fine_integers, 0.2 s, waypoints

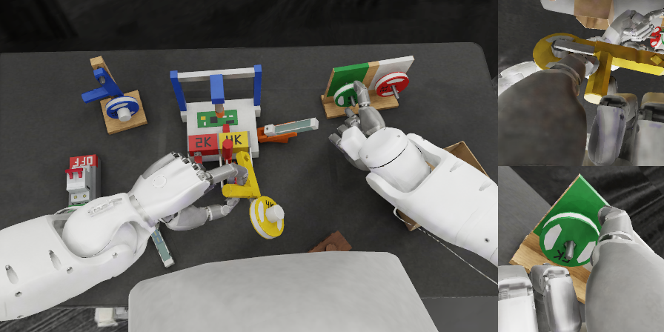R 597 -184 92, 91 40 -5, 6 1 100, 84, tips -51 -46 202, -50 -144 200, -16 -72 106, 1 -77 95, 21 -84 84. L 371 41 196, 17 -77 -62, 80 -26 54, 17, tips -42 82 195, -41 109 196, -17 71 106, 1 78 96, 18 81 87. Camera 158 26 840, 37 0 -93, -1 -100 0
59723,-18428,9219,10306,15494,14860,8351,-5141,-4628,20207,-5038,-14386,19986,-1615,-7207,10623,140,-7715,9454,2074,-8420,8414,37066,4124,19557,19647,11068,-3172,1689,-4170,8193,19520,-4146,10881,19550,-1720,7142,10550,58,7805,9641,1835,8090,8656

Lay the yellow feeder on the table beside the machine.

57770,-18954,9243,10342,15505,14817,8659,-5127,-4667,20212,-5003,-14307,19997,-1615,-7208,10623,140,-7715,9453,2071,-8423,8411,36929,3333,20018,20978,10768,-2989,0,-4192,8140,19546,-4137,10856,19540,-1720,7142,10550,60,7802,9644,1835,8090,8656
